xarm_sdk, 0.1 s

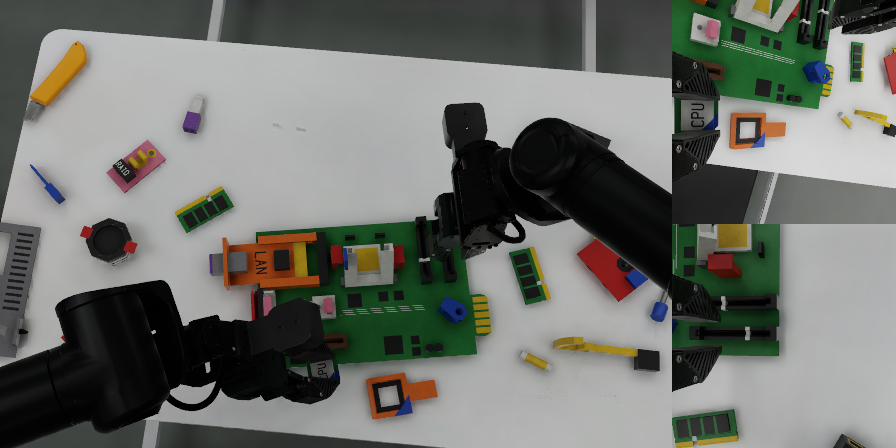R 457 -91 69, 0 0 -100, 17 -99 0, 22. L 269 69 108, 8 -58 -81, -96 -27 10, 28. Camera 128 38 1158, 31 3 -95, 10 -99 0
right.set_servo_cartesian([457.0, -91.0, 69.2, -179.9, 0.1, 9.9])
right.set_gripper_position(183)
left.set_servo_cartesian([269.3, 68.8, 108.1, 173.0, -35.2, -70.2])
left.set_gripper_position(228)

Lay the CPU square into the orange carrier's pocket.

right.set_servo_cartesian([457.0, -91.0, 69.2, -179.8, 0.0, 9.9])
right.set_gripper_position(186)
left.set_servo_cartesian([264.9, 40.0, 93.9, 173.0, -35.1, -70.4])
left.set_gripper_position(135)
